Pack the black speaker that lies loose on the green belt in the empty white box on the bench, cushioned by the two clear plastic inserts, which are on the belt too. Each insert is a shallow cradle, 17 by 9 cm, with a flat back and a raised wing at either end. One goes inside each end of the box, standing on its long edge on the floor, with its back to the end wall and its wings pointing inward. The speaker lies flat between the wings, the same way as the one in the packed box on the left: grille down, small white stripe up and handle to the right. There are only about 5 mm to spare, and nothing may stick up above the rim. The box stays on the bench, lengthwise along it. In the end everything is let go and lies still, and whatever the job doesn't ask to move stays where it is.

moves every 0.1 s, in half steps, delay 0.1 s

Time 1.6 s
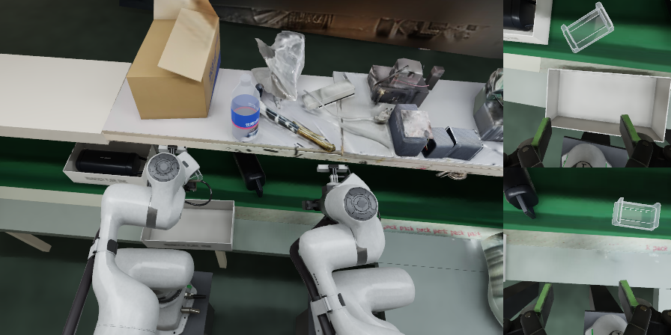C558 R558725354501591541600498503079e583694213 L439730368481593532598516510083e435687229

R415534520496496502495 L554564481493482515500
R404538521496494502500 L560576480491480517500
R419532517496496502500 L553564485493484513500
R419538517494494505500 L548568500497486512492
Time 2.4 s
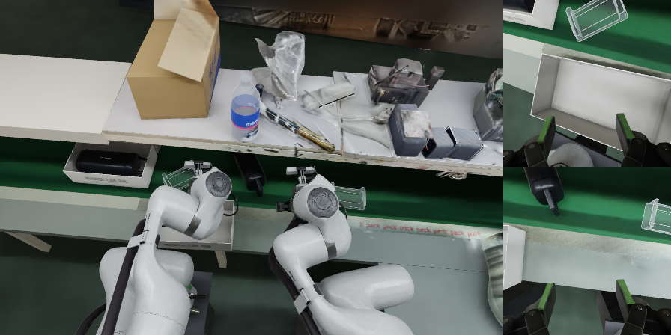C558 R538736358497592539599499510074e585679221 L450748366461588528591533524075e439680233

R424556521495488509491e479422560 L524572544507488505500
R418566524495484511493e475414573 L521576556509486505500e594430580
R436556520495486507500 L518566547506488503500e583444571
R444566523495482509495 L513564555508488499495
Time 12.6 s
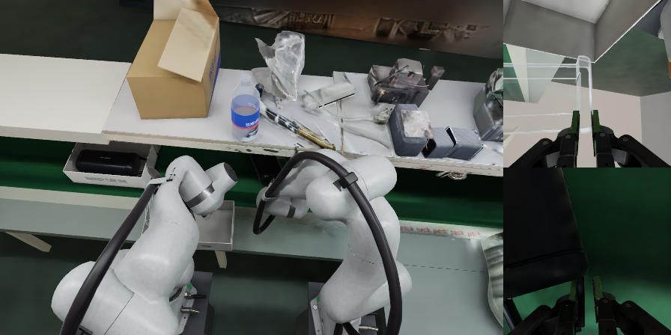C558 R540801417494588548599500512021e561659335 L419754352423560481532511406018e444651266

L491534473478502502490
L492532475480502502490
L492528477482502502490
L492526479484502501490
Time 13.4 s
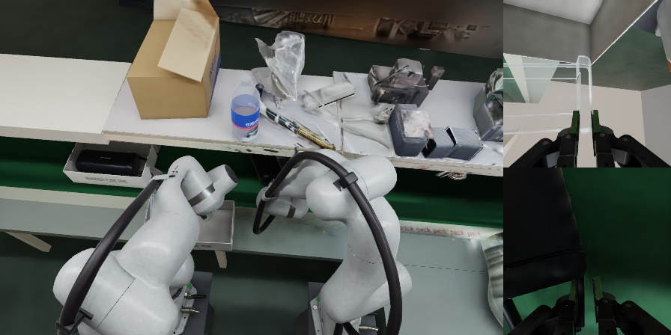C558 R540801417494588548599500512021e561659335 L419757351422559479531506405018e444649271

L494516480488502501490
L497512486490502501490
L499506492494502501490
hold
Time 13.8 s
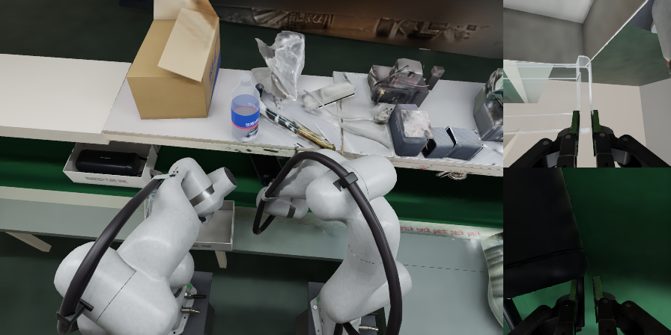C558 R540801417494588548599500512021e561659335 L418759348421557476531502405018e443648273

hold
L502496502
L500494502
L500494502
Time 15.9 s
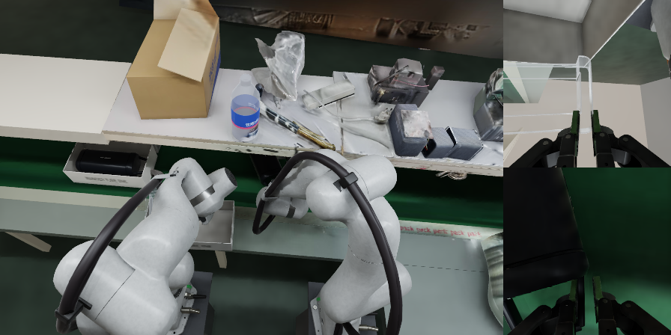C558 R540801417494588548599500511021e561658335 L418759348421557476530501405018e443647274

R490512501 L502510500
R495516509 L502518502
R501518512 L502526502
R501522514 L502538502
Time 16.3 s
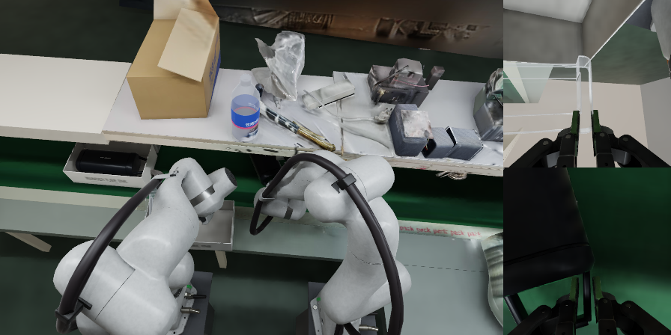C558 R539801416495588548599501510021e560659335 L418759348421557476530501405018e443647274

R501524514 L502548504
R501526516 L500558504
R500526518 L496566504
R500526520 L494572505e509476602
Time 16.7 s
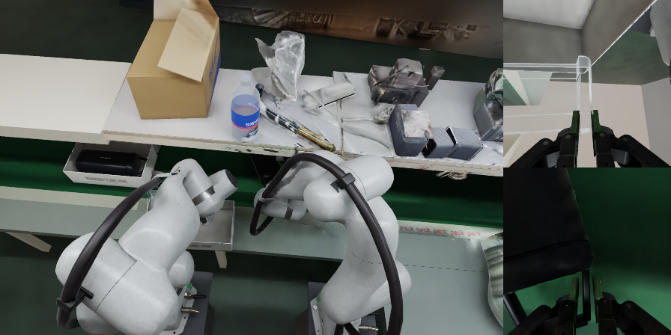C558 R539802415495588547599500510021e560659335 L418763348421557476529500404018e443646278

R500526520 L492574503e506478610
R500526520504502500494 L492574501
R502526518504502500494 L492572499500498500490
R502526518504502500481 L490566497500500500490
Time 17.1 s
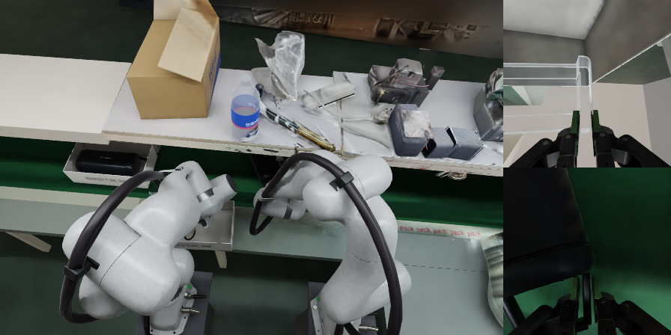C558 R539803416495588547599500510017e560660336 L417770349421556477528501404018e444644288

R501524516502502500485e486522521 L488562497502502500490
R501522514502502500488e488518517 L484556495502504498490
R499520510502500500491 L481552494504506498490
R499514508502500500491 L479548492504506498490
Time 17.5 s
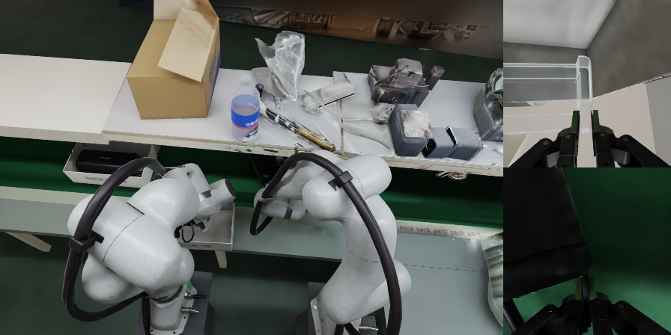C558 R539803417495588548600500510009e559660336 L415776350420556478526500403018e444642297

R499508506502500500491 L479546492504508498490
R498498500 L481544492504508498490
R497488494 L483542491504506498490
R497472484 L487538491
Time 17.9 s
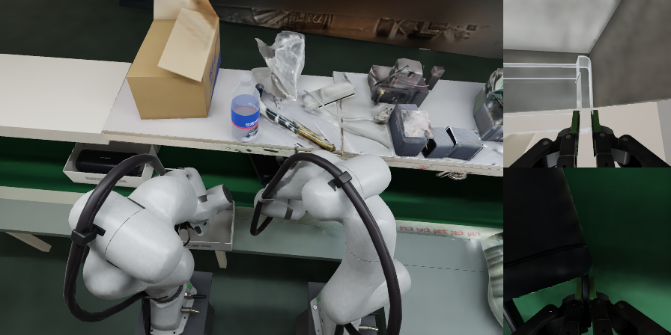C558 R539803417495588548600500510009e559660336 L411780349419555483521500402018e443642299

R496456476 L489536491504502498490
R495442468 L493532493
R495434466 L497528490
R495436472 L499526490
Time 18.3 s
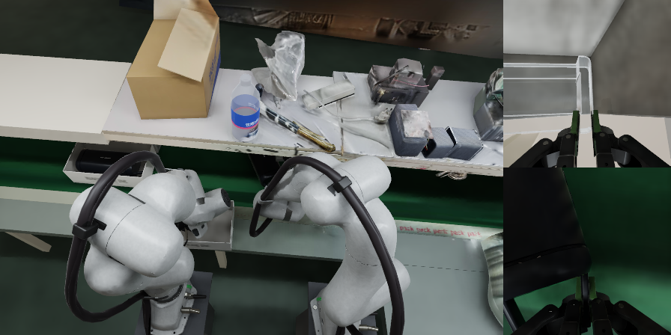C558 R539800414496588548600499509009e558658333 L410782350418555485518500402018e443642302

R498436480 L501524490
R497438492 L501522492
R496440498506500503490 L501522492
R494442505506500503490 L501518492
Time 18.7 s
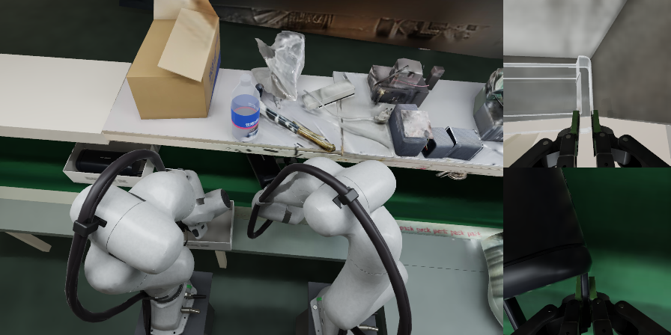C558 R539797409497589546600499510010e558654326 L409783349418556485519501402018e443642303

R495444507506500503490 L501512494
R493450511508500503490 L502506496
R493450511508500503490
R493448511508500503490
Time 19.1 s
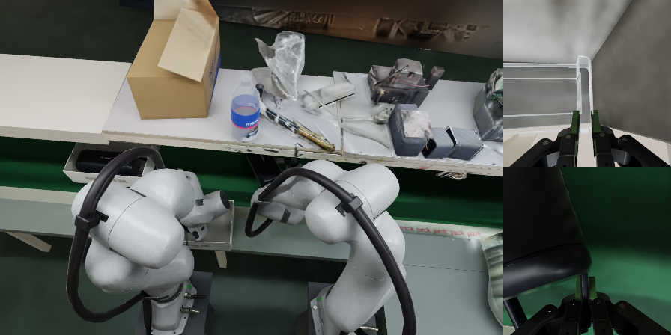C558 R539794407497589545600499510010e558652322 L410785348419557485519501402018e443642305

R493450513508500503490
R491454515508500503490
R492458519508500503490
R492462521508500503490
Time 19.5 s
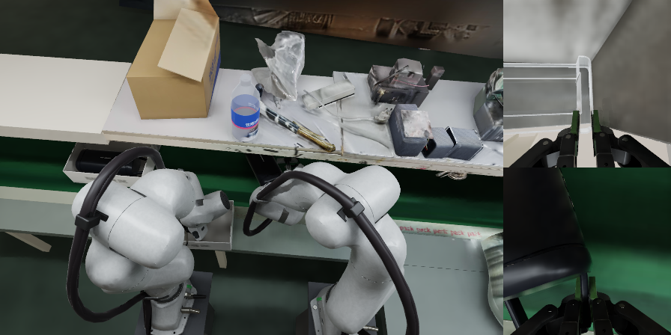C558 R539792406497589545600498510010e558651320 L410785348419557485519501402018e443642305

R492464521508500503490
R492464521509500505490
R492466521507500505490
R494472519506500503490e507492485
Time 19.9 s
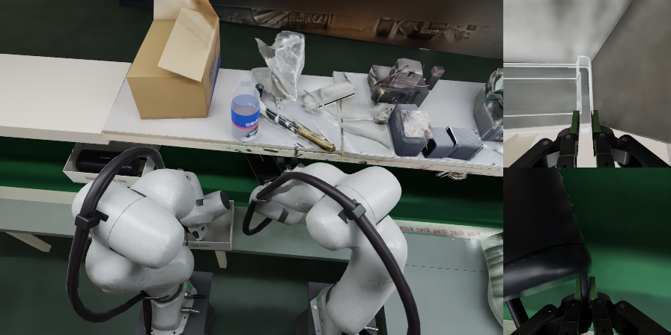C558 R539790406496588546600499510011e558651319 L410785348419557485519501402018e443642305

R497484512
R499494508
hold
hold
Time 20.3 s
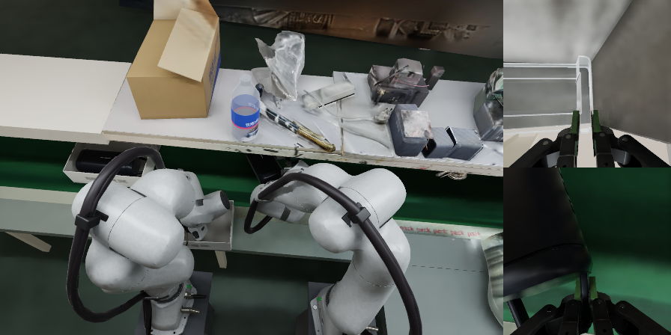C558 R538788408495588548599500510011e559650317 L410785348419557485519501402018e443642305

hold
hold
R500498504
R500498504
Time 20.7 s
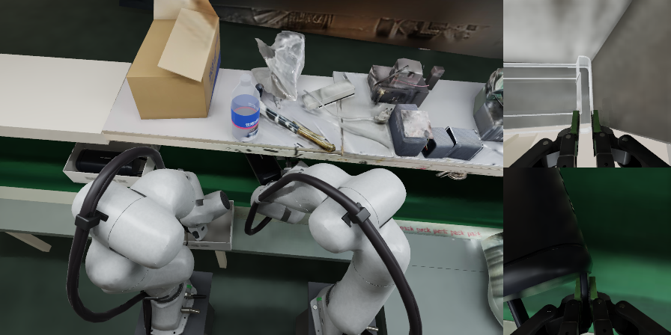C558 R538788408495588548600500510011e559650317 L410785348419557485519501402018e443642305

hold
hold
hold
hold
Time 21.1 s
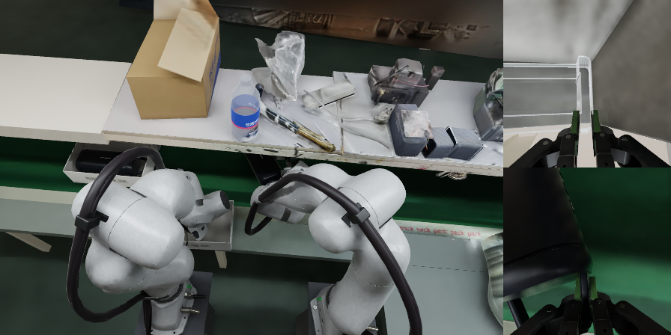C558 R538788408495588548599500510011e559650317 L410785348419557485519502402018e443642305

hold
R500498502 L500500500498502500514
R500496500 L500500502498502500509
R495492494502498500490 L500500502498502500509
R493488489502496502490
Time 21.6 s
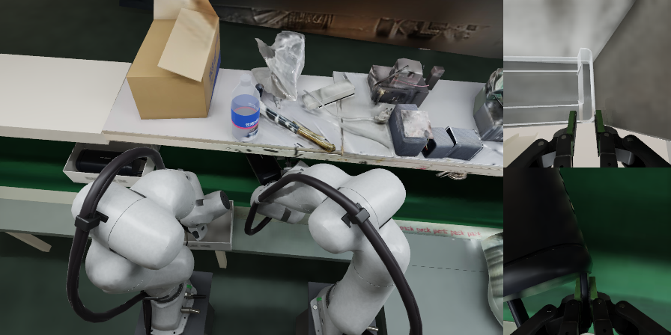C558 R538787408495587548599500510011e559649317 L410785348419557485519502402026e443642305

R488482481502494502490 L504492504
R485476473504492504490 L508484503
R481468466505490506490 L521460506500500498500
R478460458505486506490 L529440507500496498500
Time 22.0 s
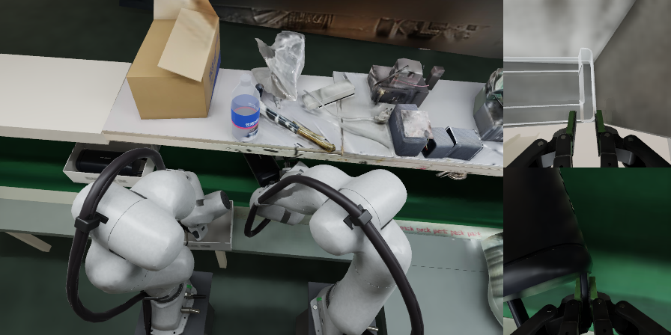C558 R536786407494586550599500512011e560649315 L410784349419557485519501402026e443642303

R477454450505484506490 L527420514503488492500
R475448446507482507490 L522410520507478485500
R469444443509480507490 L510410521510468477500
R466442437509480507490 L502416518511460471500
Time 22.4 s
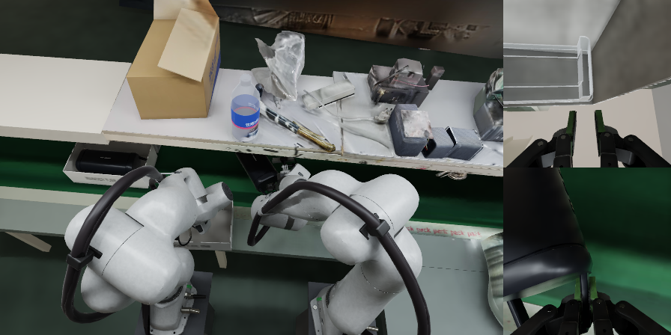C558 R532781402488585552598502519011e564646310 L414776350422560481525501403026e444644289

R464444435509480507490 L493430509515456468500e477526400
R462444435507478507490 L490444499519454468500
R458448438507476507490 L485456493521454470500
R456450438507476505490 L485464491521454470500
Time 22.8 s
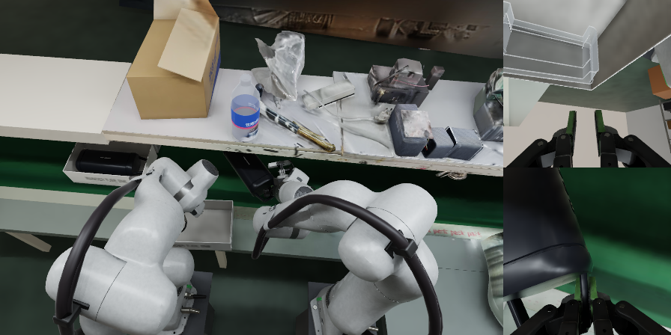C558 R526774394481582553596504528011e570643302 L413766351437573473545505411026e441647274

R454454440507476505490 L481472494522452472500
R453458442505476506490 L477478494519452470500
R451462446502476504490 L475488494519450470500
R451466448502476502490 L474494498517448470500
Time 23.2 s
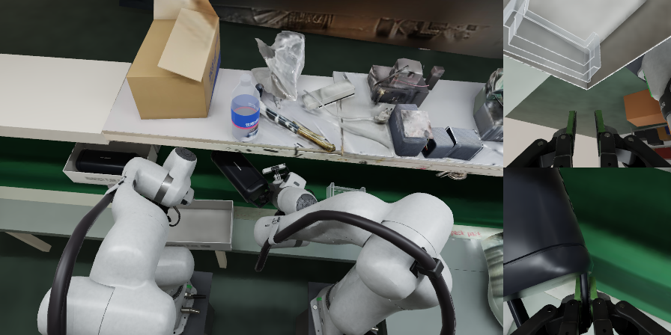C558 R519768387473580554592505538011e576642296 L412762352455584470564507423026e441651265

R449470450500474502490 L472502505518448472494
R447474451498472500490 L471508513518448472494
R445476453496470498490 L470512521518446474491
R445476453496468498490 L466514525516444474495
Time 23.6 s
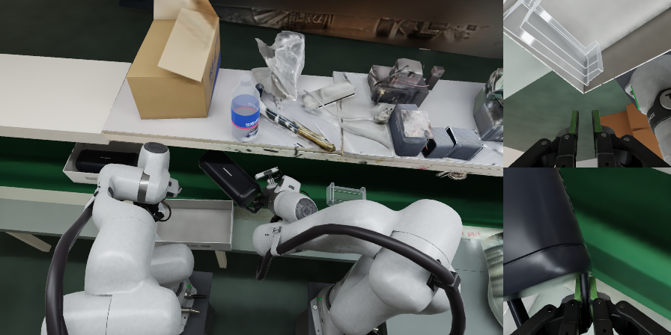C558 R512765381467579552588506548011e580641291 L408762352474592470580504441020e443652263

R444472455496466496490 L461516532514442475491e482466566
R444470457494466497490 L457520538512440475495e471458581
R446468461493466495490 L454530544510440475492
R447464467493468495490 L450538549508440475500
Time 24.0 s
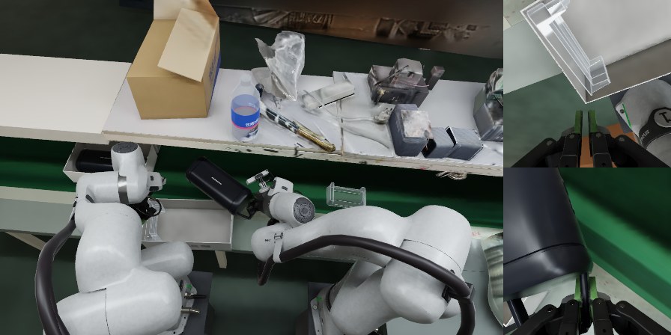C558 R505762374461580545580505559011e583641288 L404764355492597476592498461011e443650267

R451460472495468492490 L448552549506444475493
R458458478495468490490 L446564549504446478500
R464456481495470488490 L448568543500456476494
R470456485495470488490 L449568537496462474500
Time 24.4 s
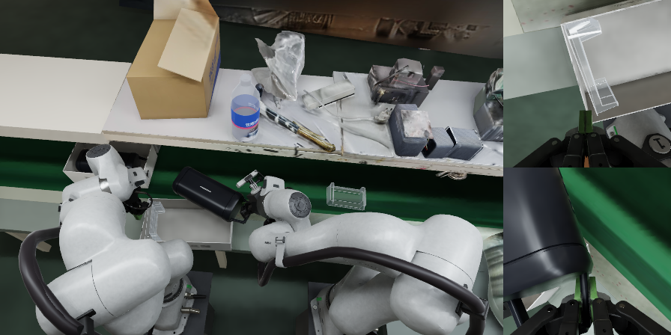C558 R498758369457582537571505570011e587642283 L399770361509598483598488483002e438645278

R475454488495472486490 L452556526492474475500
R479454490495472484490e506506455 L453544518492484477500
R481456494495472484490 L461530514493490485500
R482456498496472482490 L469520511495492490500
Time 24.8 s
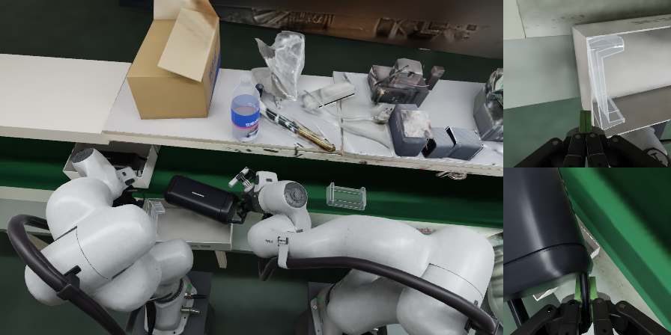C558 R494753367457585531561502579011e589642278 L395777363522596484597477493001e430642291

R484460501496472480490 L475512508495494494500
R484464505496474480490 L478508506498494496500
R485470509496476478490 L480506504498494498500
R485474511496476478490 L480506504498494498500
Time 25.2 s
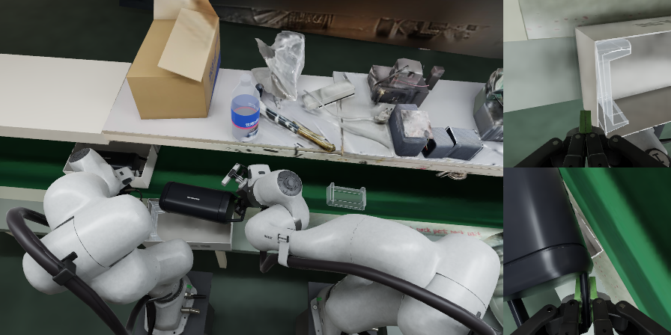C558 R492747367460588526551498586011e589643275 L394778364524596483597475494001e428641295

R485480515496476478490 L482506504
R486484517494476478490 L486506501
R484492520494478478490 L492504501
R482498522492480477490
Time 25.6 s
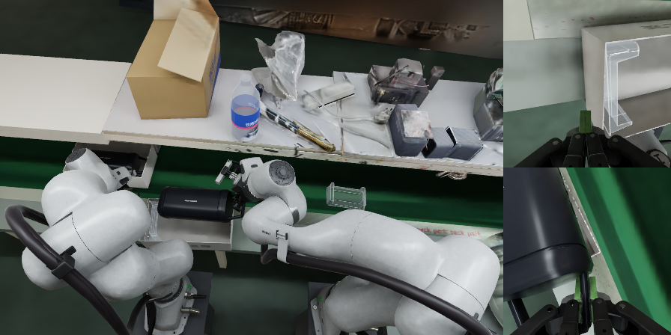C558 R490743369465591523541492591011e588643275 L392779365525595483597474497001e427641297

R480510522492484481490
R478518520492486483490 L504498500
R477528516491490487490 L504496500
R479530512491492487490 L504496500
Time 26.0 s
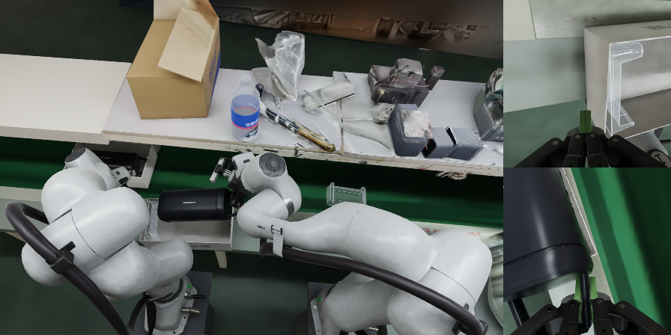C558 R488742371469593522534489594011e585642278 L391779365525595483597474497001e426641299

R483530510491494489490 L504496500
R485528507491496491490 L504496500
R487528507491498493490 L504496500
R487524507493498495490 L504496500
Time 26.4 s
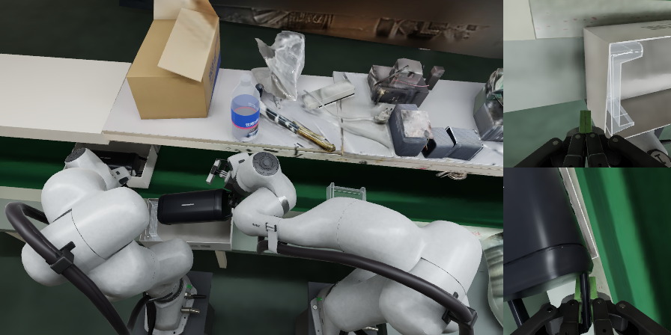C558 R486745371471594520531489594011e583642281 L391779365525595483597474497001e426641299

R489522507493498495490 L504498500
R487520507495498494490 L504498500
R489516509496498496490 L504498498
R489512509 L504500498
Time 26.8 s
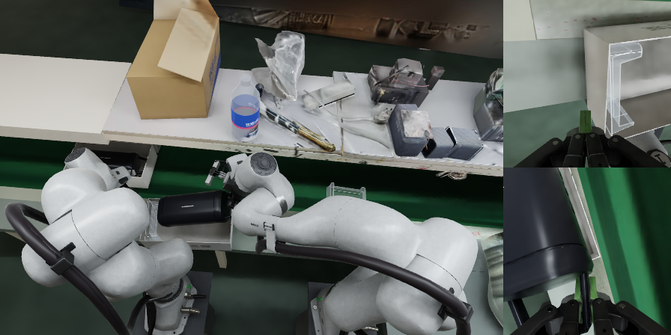C558 R486747371472594519531490595011e581641282 L391779365525595483597474497001e427641298

R491512509 L506500497
R491510509 L506502495
R491510509 L504502496
R493510509 L504500498
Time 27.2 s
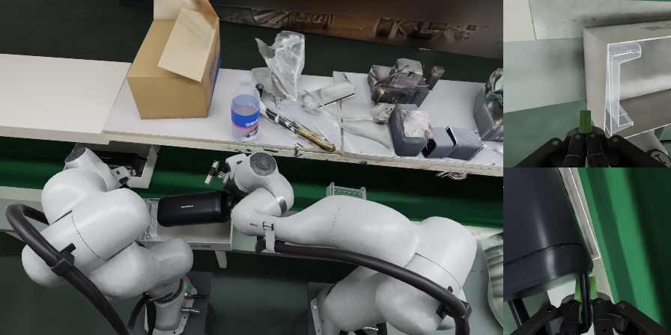C558 R486747371472594519531490595011e581641283 L391779365525595483597474497001e427641298

R494508505 L502500498
R496506502
R500502498
R501498494
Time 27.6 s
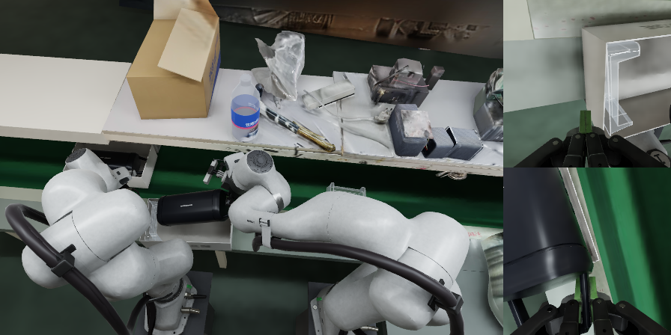C558 R484749373473595518530491595011e579641285 L392779365525595483597474497001e427641298

R503496492
R503496492
R505496493
R506496495
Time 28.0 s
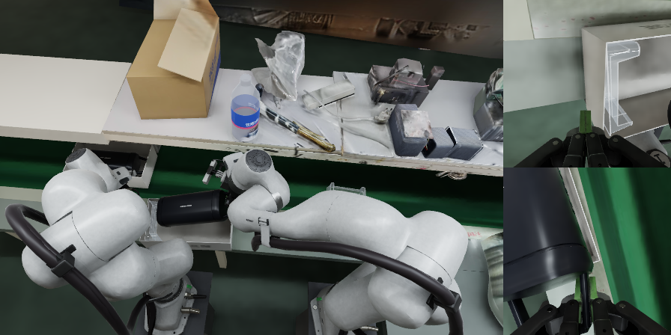C558 R484749373473595517530491595011e578641286 L392779365525595483597474497001e427641298

R504496496
R504496496
R504496498
R504498498
R504500498
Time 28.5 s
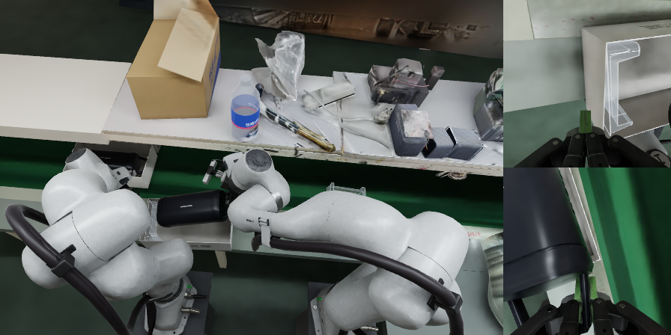C558 R484748372473595517530491595011e579641285 L392779365525595483597474497001e427641298

R504502498
R504502498
R504504498
R504502498
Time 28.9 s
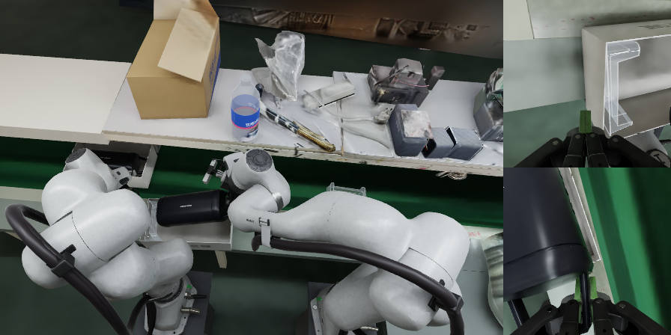C558 R484748372473595517530491595011e579641285 L392779364525595483597474497001e427641298

hold
hold
hold
hold
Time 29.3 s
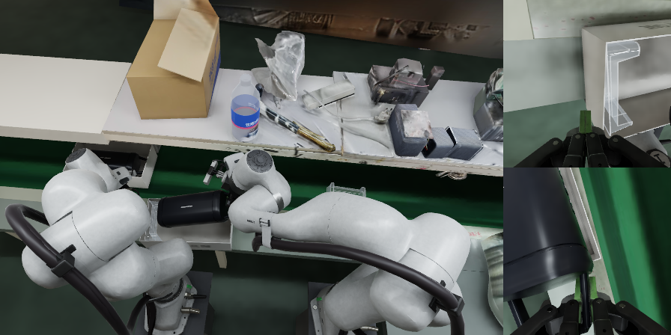C558 R485748372473595517530491595011e579641285 L392779364525595483597474497001e427641298

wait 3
R496508502 L502510500500500496500
R494514503 L504520498499500490500
R486530503 L510544495500500480500
R478546504 L513568493499500470500
R466568505 L515574493499502472500
R454584506 L514572497498504476500
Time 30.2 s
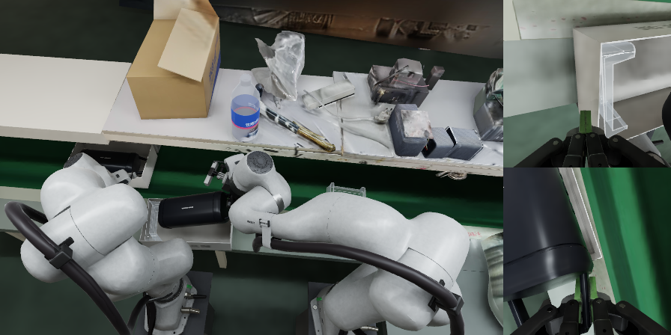C558 R485751372474595517530492595011e578641286 L395783363534593484594465499001e425641302

R448596507 L507554505499504486500
R447600509 L503538512501506494500
R447600511 L497524512
R447598511 L495516512
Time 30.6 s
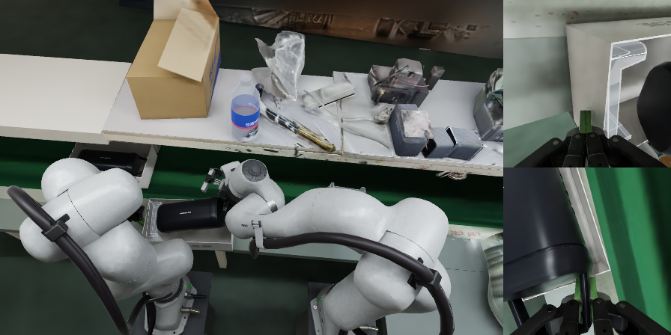C558 R481762371473595516529492595011e572642294 L398789362542589483591458500001e421642310

R449594511 L493512511
R451590511498502500490 L491512511
R455586508498502498490 L491512511
R458584506498500496490 L491512511
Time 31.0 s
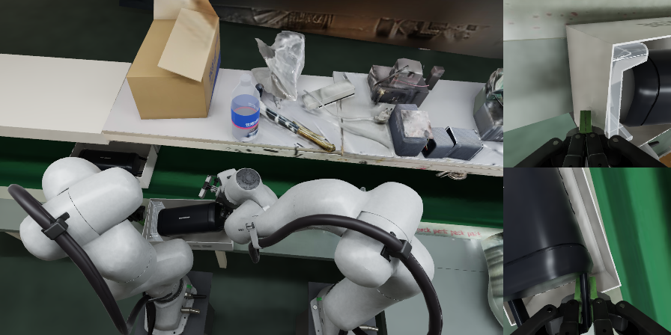C558 R478775372475595516530492595011e565644303 L399790362542589483591458499001e421642311

R460584506 L493512509
R461596494495498494490 L494510505
R458610484495496492490 L498506502
R458618478495496492490
